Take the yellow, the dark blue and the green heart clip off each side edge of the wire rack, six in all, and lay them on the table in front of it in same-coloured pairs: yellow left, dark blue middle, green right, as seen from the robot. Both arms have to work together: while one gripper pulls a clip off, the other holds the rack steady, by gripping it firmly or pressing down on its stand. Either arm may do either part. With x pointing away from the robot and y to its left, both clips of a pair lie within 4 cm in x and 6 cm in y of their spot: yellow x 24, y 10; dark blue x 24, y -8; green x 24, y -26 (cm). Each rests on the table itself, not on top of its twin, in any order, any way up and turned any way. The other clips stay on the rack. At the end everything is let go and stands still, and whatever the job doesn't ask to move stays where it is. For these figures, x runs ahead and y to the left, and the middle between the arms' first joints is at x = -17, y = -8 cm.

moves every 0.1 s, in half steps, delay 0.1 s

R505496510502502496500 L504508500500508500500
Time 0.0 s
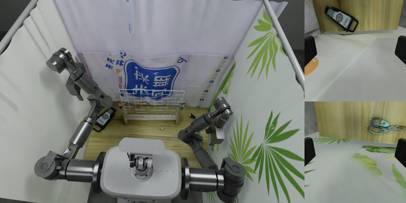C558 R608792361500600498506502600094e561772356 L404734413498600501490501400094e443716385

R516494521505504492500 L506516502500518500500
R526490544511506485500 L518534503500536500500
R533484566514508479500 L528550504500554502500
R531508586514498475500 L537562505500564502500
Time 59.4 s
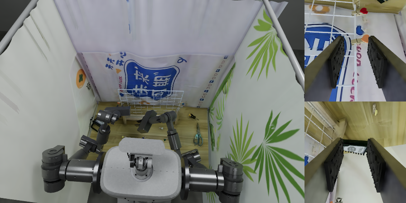C558 R482822403443578526458500409026e560800324 L452792424497572569400501495026e419800348

hold
hold
hold
hold
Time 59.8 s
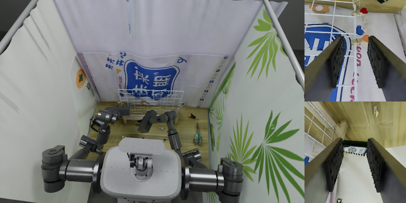C558 R483822403444578526459501409026e561800325 L452792424497572569400501495026e419800348

hold
hold
hold
hold
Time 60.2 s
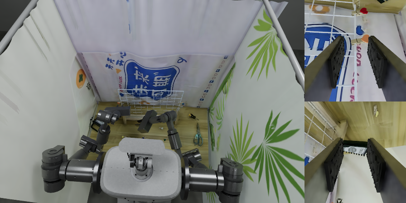C558 R483822403444578526458501409026e561800325 L452792424497572569400501495026e419800348

hold
hold
hold
hold
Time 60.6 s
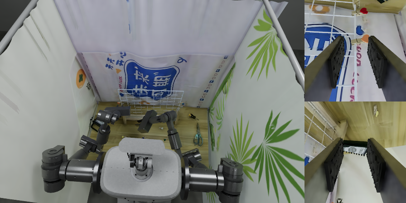C558 R483822403444578526458501409026e561800325 L452792424497572569400501495026e419800348

hold
hold
hold
hold
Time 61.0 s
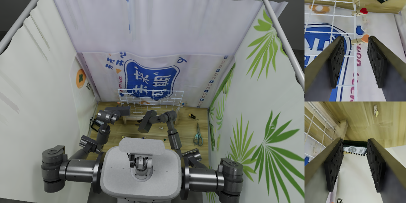C558 R483822403444578526458501409026e561800325 L452792424497572569400501495026e419800348

done
